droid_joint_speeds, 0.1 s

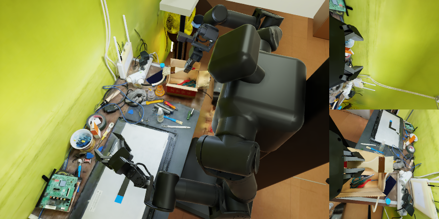R joints 34 -59 -40 -132 -119 79 -34, 262 -296 220, 28 37 -89, 30 -91 -28, 23. L joints 23 2 22 -136 23 24 -32, 417 257 301, 93 -37 4, -37 -91 20, 80. Camera 95 436 1009, 20 -48 -85, -93 -37 0

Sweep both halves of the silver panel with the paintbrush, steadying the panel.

[-0.40, -0.68, 1.05, 0.01, -0.48, -1.16, -0.01, 1.00, 0.23, -0.04, -0.54, -0.28, 0.89, 0.13, 1.27, 0.33]
